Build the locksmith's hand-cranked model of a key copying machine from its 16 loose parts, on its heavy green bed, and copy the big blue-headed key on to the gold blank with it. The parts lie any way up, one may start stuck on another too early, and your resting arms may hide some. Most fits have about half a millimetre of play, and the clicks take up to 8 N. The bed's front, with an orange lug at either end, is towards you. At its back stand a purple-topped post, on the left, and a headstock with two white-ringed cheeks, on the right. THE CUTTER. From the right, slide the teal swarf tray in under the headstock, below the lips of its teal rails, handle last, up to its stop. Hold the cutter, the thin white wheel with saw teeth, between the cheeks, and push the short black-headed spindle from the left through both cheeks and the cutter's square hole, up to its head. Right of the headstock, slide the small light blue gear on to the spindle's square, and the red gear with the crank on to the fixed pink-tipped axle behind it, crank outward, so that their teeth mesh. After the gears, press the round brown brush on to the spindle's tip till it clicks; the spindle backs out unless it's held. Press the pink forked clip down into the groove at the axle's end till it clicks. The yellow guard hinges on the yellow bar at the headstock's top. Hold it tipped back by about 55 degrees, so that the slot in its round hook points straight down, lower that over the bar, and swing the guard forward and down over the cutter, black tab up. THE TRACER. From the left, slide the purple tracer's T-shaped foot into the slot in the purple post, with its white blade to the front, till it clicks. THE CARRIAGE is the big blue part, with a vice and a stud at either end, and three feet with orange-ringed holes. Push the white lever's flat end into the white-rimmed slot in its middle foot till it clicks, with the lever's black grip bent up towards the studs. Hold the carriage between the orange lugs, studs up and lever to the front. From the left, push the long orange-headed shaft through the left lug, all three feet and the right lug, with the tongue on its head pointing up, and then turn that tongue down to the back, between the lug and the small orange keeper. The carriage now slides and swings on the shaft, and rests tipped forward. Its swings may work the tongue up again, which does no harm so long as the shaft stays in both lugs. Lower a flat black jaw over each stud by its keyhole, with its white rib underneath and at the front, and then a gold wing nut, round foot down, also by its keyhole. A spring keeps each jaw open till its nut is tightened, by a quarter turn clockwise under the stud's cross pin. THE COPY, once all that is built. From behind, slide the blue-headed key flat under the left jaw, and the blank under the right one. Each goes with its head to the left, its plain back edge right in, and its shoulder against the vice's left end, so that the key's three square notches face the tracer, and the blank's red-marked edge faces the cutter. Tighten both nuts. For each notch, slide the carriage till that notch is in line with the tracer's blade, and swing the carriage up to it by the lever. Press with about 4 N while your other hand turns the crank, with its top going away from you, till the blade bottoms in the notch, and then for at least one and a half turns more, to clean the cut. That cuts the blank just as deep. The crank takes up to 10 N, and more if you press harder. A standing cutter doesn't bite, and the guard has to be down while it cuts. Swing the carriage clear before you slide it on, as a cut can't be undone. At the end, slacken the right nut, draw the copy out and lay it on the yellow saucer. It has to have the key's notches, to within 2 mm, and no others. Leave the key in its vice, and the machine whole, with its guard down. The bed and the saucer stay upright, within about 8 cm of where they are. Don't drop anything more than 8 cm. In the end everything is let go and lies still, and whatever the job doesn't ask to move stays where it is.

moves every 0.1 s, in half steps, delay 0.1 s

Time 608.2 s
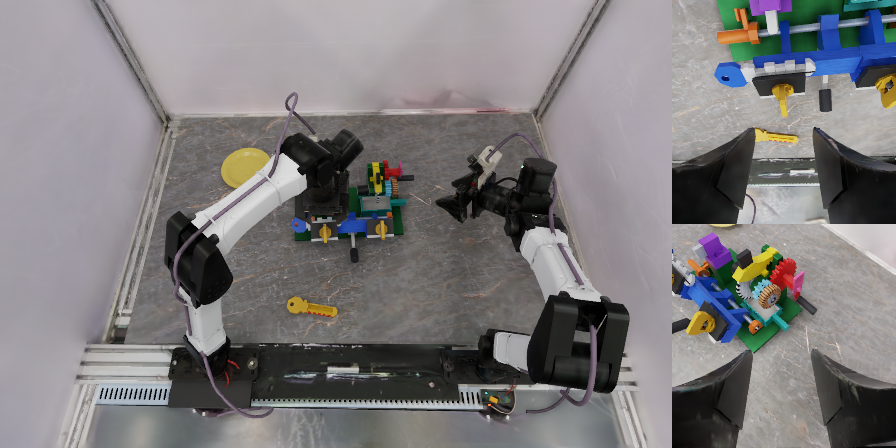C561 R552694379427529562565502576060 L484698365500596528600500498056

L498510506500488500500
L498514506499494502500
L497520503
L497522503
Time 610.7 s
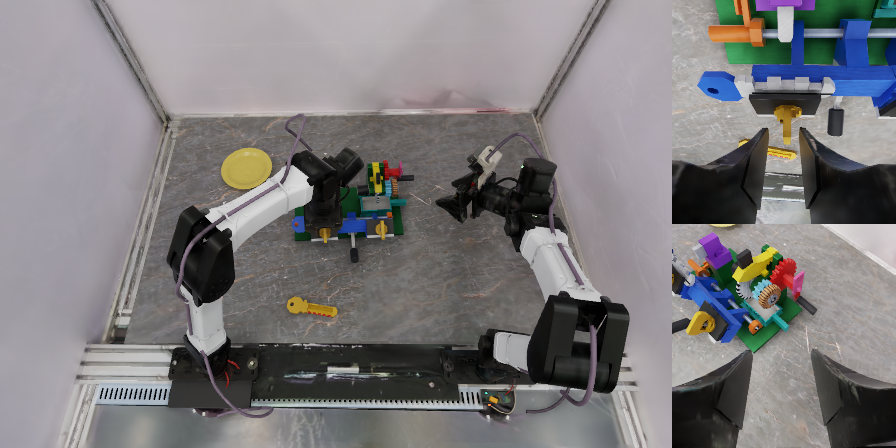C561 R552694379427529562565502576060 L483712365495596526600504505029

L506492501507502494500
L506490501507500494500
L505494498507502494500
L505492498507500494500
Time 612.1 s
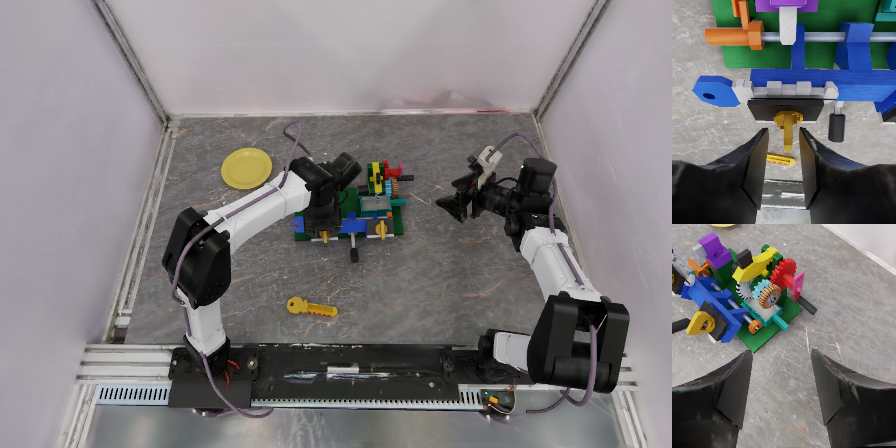C561 R552694379427529562565502576060 L483714365497596529600502506029

hold
hold
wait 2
L503500499500500500470
L503500499500500500470
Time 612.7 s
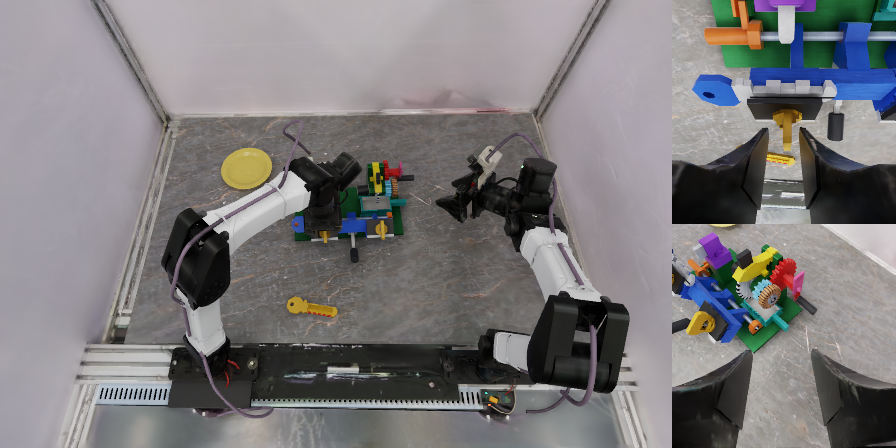C561 R552694379427529562565502576060 L483713365497596529600501506024

L503502499500500500480
L496502500499500502494
L495502502499498502494
L495502502499498502494
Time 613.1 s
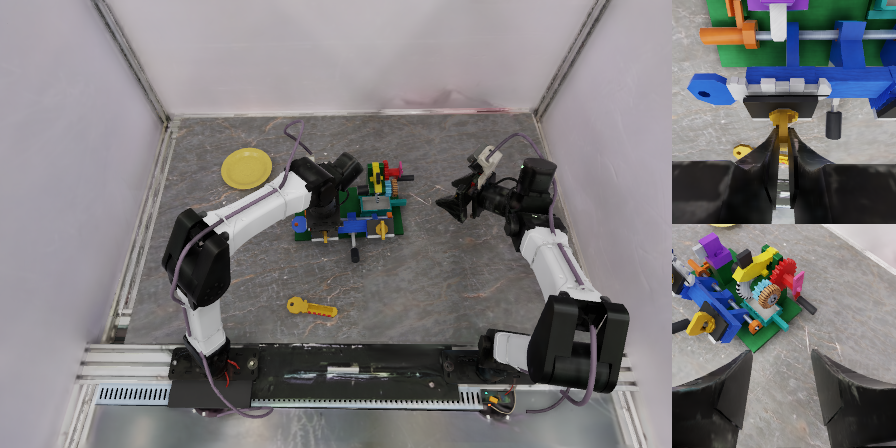C561 R552694379427529562565502576060 L484713365498596529600501505006

L496502500
L496502500
L496504500
L497502501
hold
L498506506497500501494
L495510511496500500494
L495512511
L494512508
L496510505496516509494
L497510503497530518494
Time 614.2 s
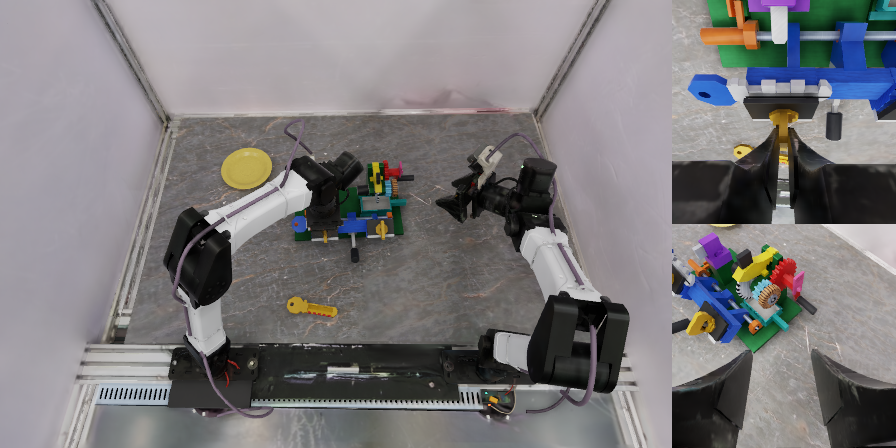C561 R552694379427529562565502576060 L484713365497596528600501505006

L498508504496542524494
L497510501496548529494
L495510502499550532494
L495510502499550532494
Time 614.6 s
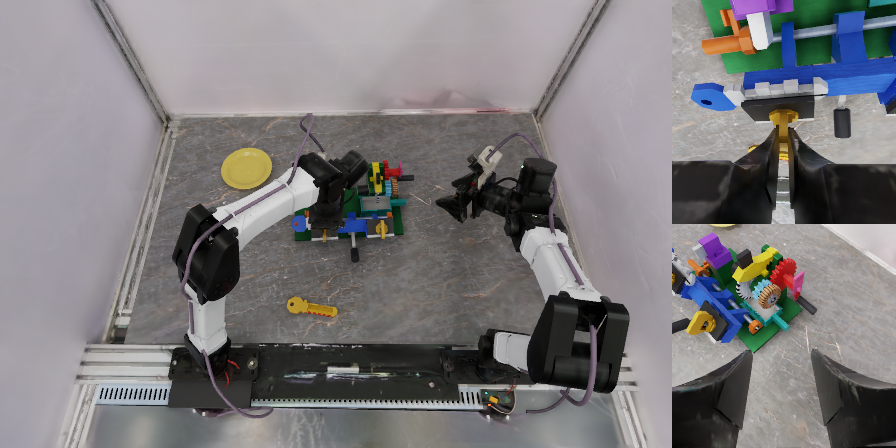C561 R552694379427529562565502576060 L484713365494596527599509489006

L494508504501552533494
L496508505499552532494
L496506505499552534494
L494506504499552534494
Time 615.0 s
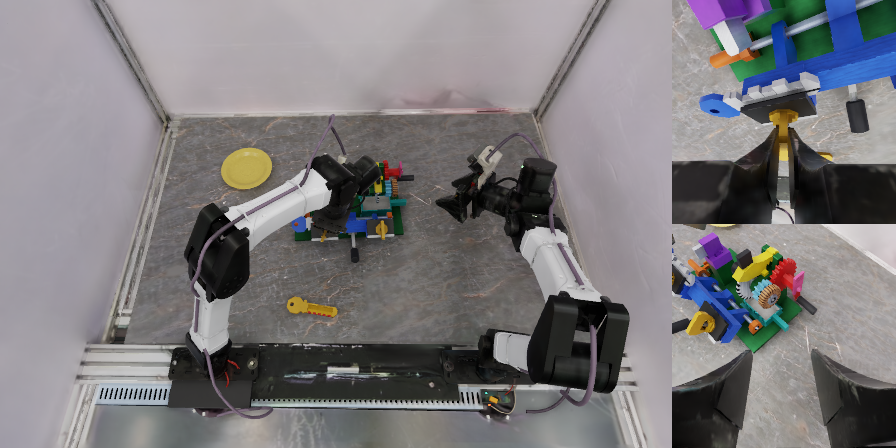C561 R552694379427529562565502576060 L485713365487595529592522467006

L494506504499552534494
L495506502499552532494
L496504505499552532494
L498504506499552532494
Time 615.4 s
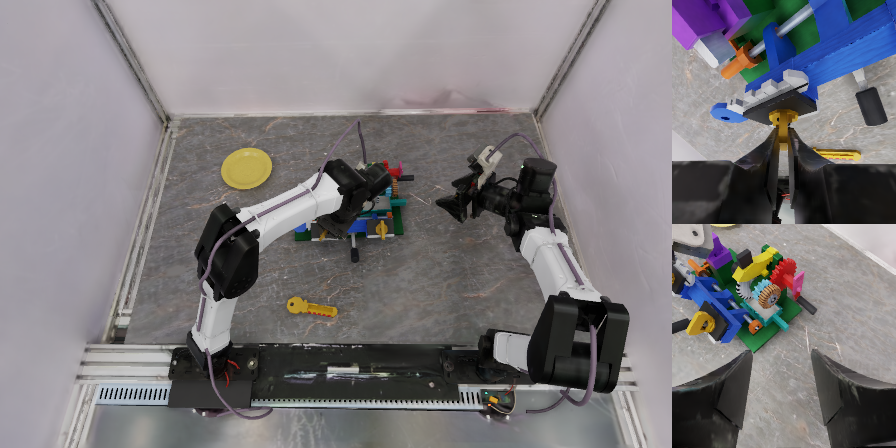C561 R552694379427529562565502576060 L485714364482593532578533447007

L499504506499550532494
L499504506501550533494
L500504504501552533494
L500502504501552533494
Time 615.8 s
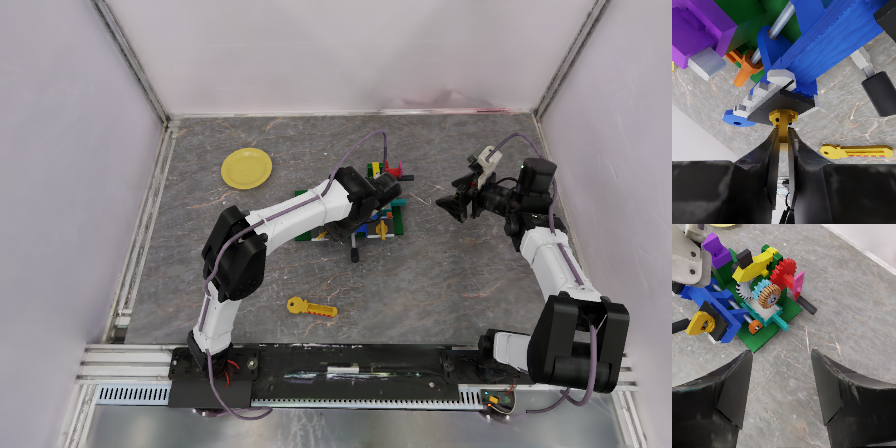C561 R552694379427529562565502576060 L485714364477590536559542431007

L500504504499552532494
L499504502501552533494
L497504501500554535494
L497504501502554536494
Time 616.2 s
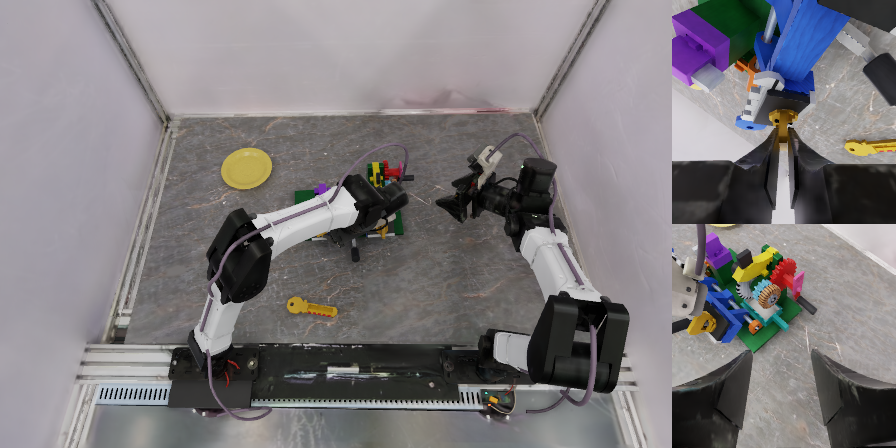C561 R552694379427529562565502576060 L486714364474588540536547420007

L497504501501554533494
L498502504502554531494
L497502501502552531494
L496502500500548526494
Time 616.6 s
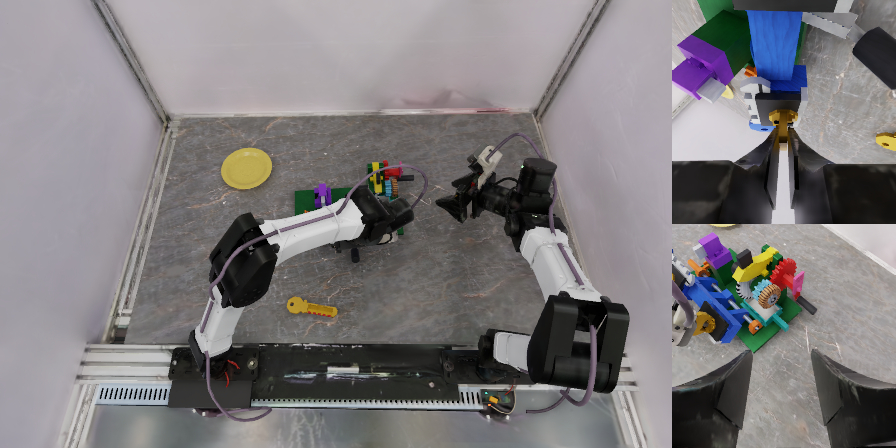C561 R552694379427529562565502576060 L486715363471583547507551414007

L496502500500534520494
L496500500500522511494
L497500501499514506494
L496500500500510504494
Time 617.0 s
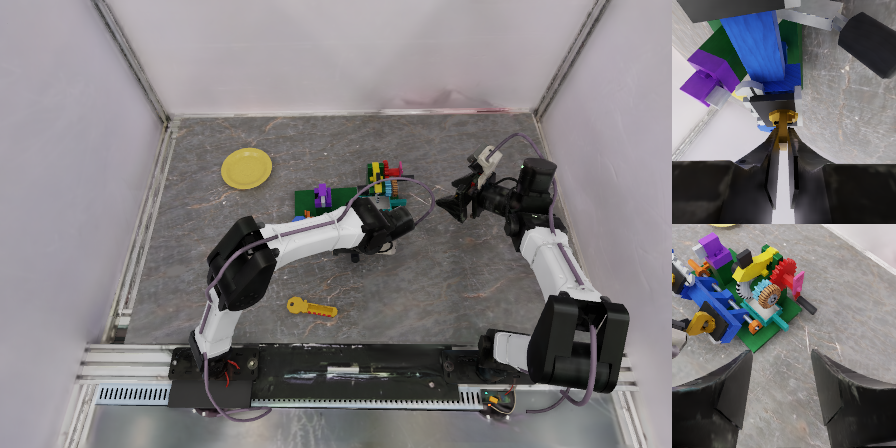C561 R552694379427529562565502576060 L486715363472581551492551414006

L496500500500510504494
L496500500500508504494
L496500500500508504494
hold
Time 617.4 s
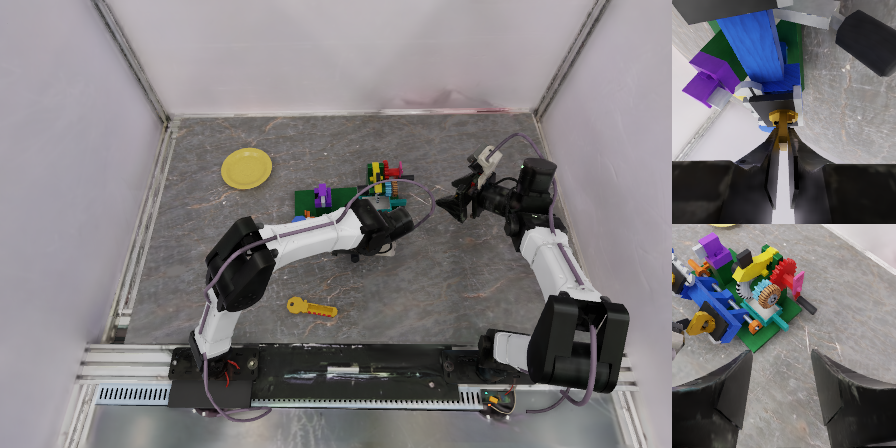C561 R552694379427529562565502576060 L485715363472581551489550414006

hold
hold
hold
hold
